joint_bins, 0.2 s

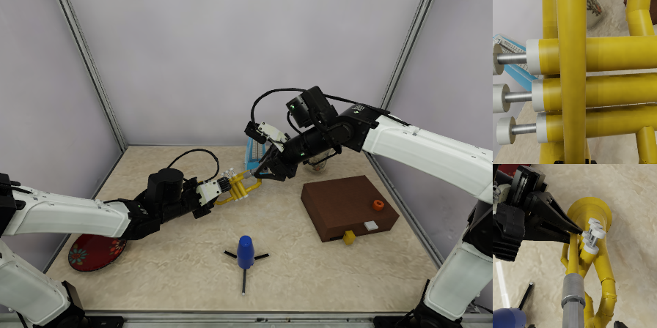R joints 46 97 98 -47 -18 -18, 279 -33 272, 23 69 -68, 95 -32 -1, 45. L joints -46 86 39 29 -3 41, 313 87 161, 70 -64 -32, -66 -41 -63, 10. Camera -170 7 659, 77 0 -64, 0 -100 0

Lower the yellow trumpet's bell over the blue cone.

123 119 130 113 126 126 124 127 128 127 130 128 127 0
